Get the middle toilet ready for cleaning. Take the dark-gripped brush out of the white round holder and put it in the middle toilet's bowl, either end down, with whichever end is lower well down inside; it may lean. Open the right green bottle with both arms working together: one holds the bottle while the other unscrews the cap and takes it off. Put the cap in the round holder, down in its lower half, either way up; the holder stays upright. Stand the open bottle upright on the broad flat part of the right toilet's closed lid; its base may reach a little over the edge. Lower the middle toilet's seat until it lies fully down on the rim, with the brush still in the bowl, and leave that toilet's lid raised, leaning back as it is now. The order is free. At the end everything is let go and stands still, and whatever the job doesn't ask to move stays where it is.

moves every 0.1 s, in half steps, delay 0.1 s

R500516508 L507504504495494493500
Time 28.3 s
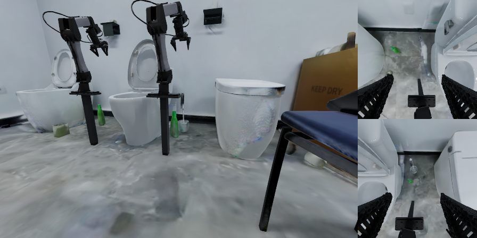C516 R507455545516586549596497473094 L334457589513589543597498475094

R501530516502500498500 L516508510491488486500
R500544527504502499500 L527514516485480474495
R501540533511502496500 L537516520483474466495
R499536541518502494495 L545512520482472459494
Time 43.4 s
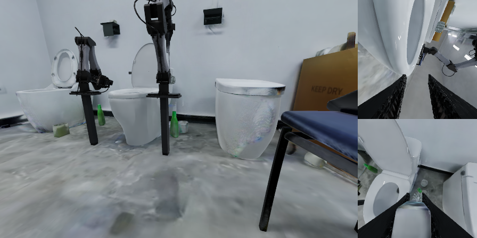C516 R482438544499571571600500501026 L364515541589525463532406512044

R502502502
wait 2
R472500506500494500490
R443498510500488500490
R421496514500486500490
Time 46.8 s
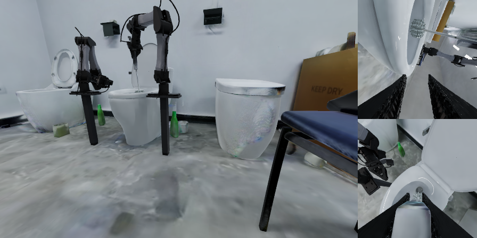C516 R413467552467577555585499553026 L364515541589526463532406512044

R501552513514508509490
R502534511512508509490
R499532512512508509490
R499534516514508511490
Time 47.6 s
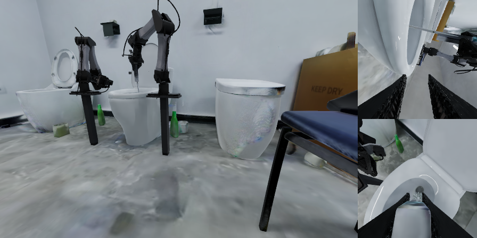C516 R413490551467577555585499553026 L364515541589526463532406512044

R497560514512508509490
R501544513509508506490
R497544516509508506490
R494554519511508506490
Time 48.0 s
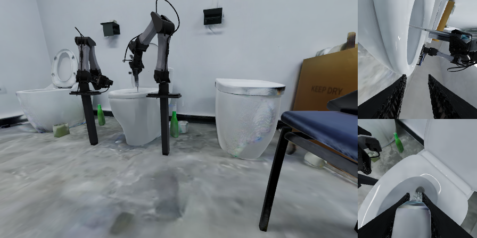C516 R413499551465575556585499553026 L364515541589526463532406512044

R499580516507508506490
R502566511505508503490
R501560515507510504490
R496556518509508506490
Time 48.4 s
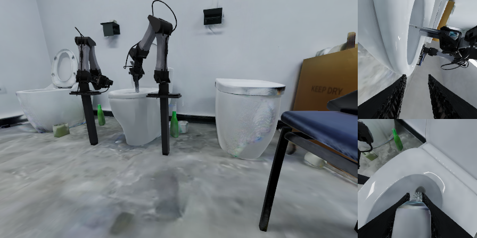C516 R413510551465575556585499553026 L364515541589526463532406512044

R499570514507508504490
R504572511505508503490
R509570508504508501490
R507554508506508501490
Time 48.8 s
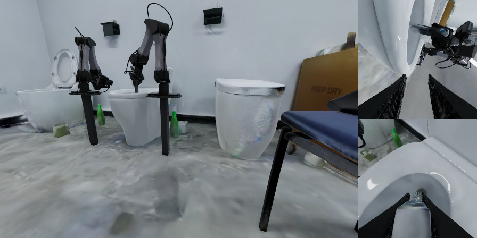C516 R411520553464573558585500553026 L364515541589526463532406512044

R507544508506508501490
R509524506505508503539
R509512506505508503539
R509504506505508503531
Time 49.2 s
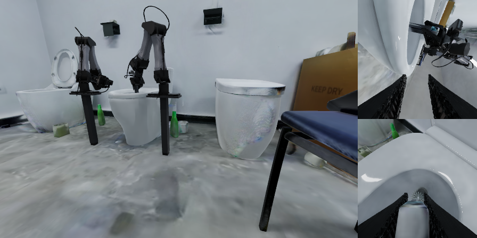C516 R411526553463572558585500553048 L364515541589526463532406512044

R516510501502508498500
R519516498499508496500
R521518496497510495500
R519518496497508495500
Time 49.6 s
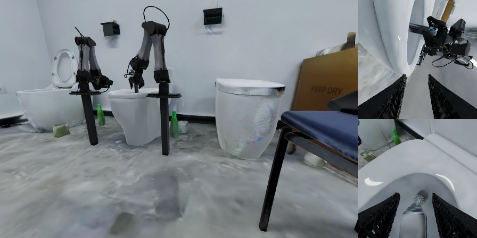C516 R410525554462570560585501553064 L364515541589526463532406512044

R524490483499506496500
R530462467
R536420446
R543388434
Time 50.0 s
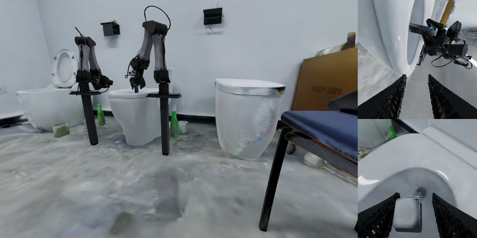C516 R413524551464571560586500551064 L364515541589526463532406512044

R570394431495504495500
R598422433486508487500
R614468455478510481500
R616494476474510480500
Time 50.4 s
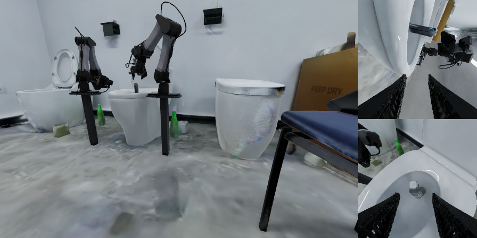C516 R421505542462568563587502550064 L364515541589526463532406512044

R610504493473508482500
R568498488480498490500
R556488487483492494500
R557480494484492497500
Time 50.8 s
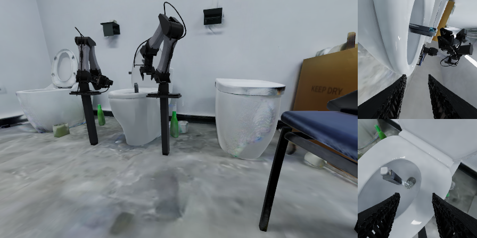C516 R439508543476577558592499539064 L364515541589526463532406512044

R571478501484494497500
R549478498488492497500
R546478494488488499500
R552480495486488499500
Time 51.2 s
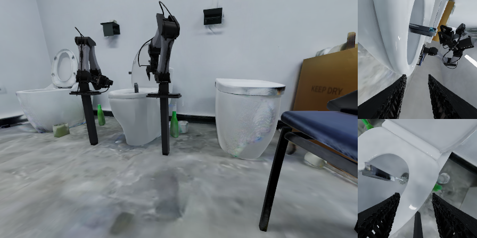C516 R451509544481582554594499534064 L364515541589526463532406512044

R569478503486492499500
R546478498490490500500
R540486494486486499500
R548490496484486499500
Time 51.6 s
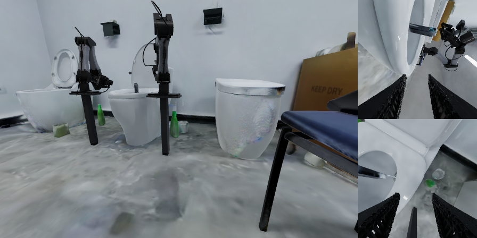C516 R462508546485585550595499530064 L364515541589526463532406512044

R567490504482492498500
R545488499487490501500
R539498500485488501500
R542506503485488501500
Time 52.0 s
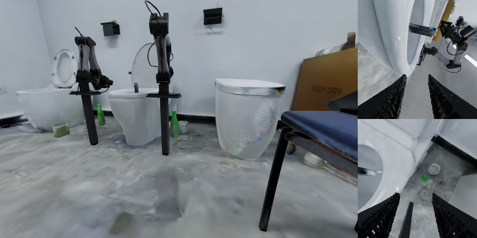C516 R474510547490590543596498527064 L364515541589526463532406512044

R557514512482492500500
R539504508487492501500
R528514512489490502500
R527526516488490499500
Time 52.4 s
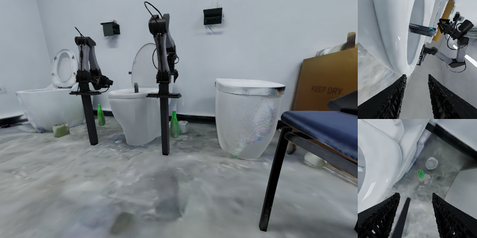C516 R483514549493593535597498526064 L364515541589526463532406512044

R540542525486492499500
R531526527492492498500
R528528533497492497500
R527534538497494493500
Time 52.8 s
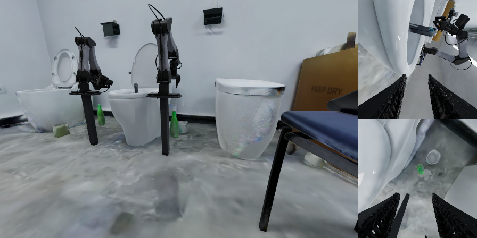C516 R487523549493596525596500527064 L364515541589526463532406512044

R532552542493494492500
R525538534495496495500
R525536536497496493500
R526540540497496493500
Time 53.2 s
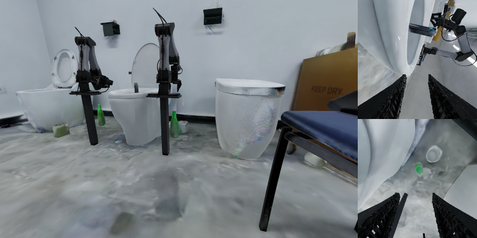C516 R490533552495598519596500528064 L364515541589526463532406512044

R526558540493496492500
R520544531495496495500
R513546527497496495500
R506550530499496496500
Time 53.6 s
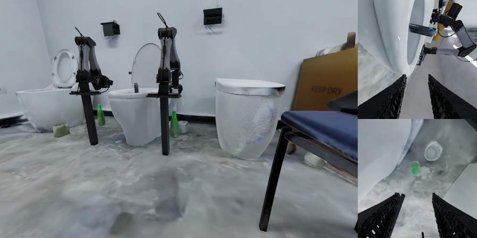C516 R493544555498599515596498528064 L364515541589526463532406512044

R502564529495496497500
R499552522494496499500
R495540523498496498506
R493530523500498498506
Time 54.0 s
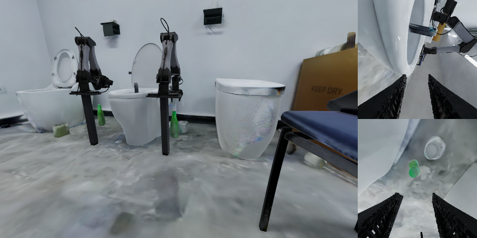C516 R493554557500599511596497529065 L364515541589526463532406512044

R491532521
R493532515
R495526513
R495518513498500502500
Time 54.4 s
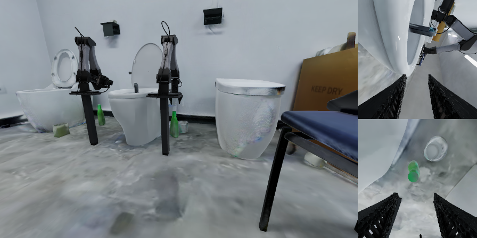C516 R493560558501599512595495530069 L364515541589526463532406512044

R493514513
R492514510
R492516509
R494518507494500501500
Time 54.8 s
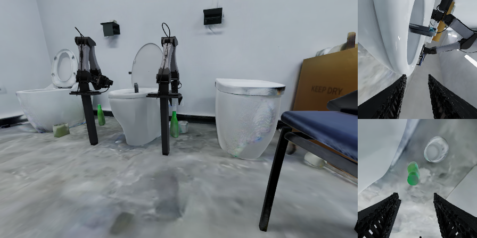C516 R492563559502599512595495530069 L364515541589526463532406512044

R494512507
R495506505
R495500503
hold
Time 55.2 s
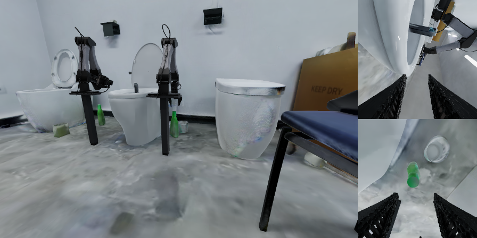C516 R492565560502599512595494530069 L364515541589526463532406512044

hold
R496500501
hold
R495502493495500503500
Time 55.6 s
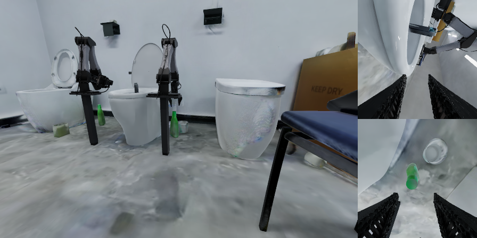C516 R492564562503599513595493529069 L364515541589526463532406512044

R495504487493500503500
R495504487495500503500
R496502491
R497500495
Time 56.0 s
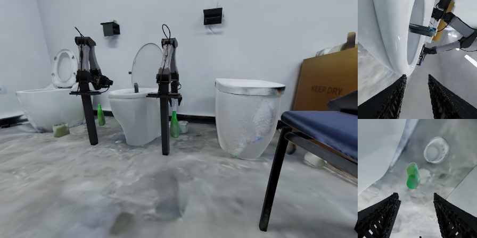C516 R492565561502599511595494529069 L364515541589526463532406512044

hold
hold
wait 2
R497524503496500501500
R494550507489500502500
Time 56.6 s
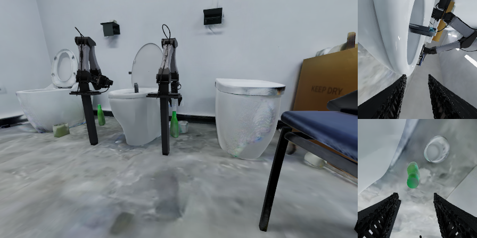C516 R492565561502599510595495529069 L364515541589526463532406512044

R492572509487500503500
R490576508485500503500
R491558504489500502500
R492542509493500503500
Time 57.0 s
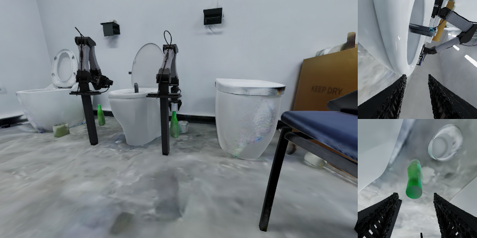C516 R491575560501600503595498530069 L364515541589526463532406512044

R495520505
R497510503
hold
R498502500
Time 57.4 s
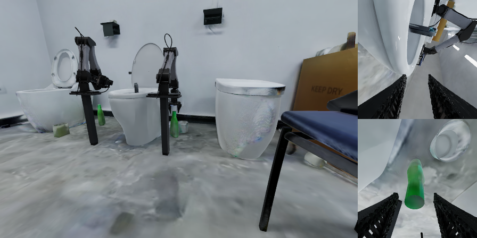C516 R490580561501600500595500530069 L364515541589526463532406512044

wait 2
R498502500500502502460
R498502500500502502460
R498502500500500502460
R498502500500500500465
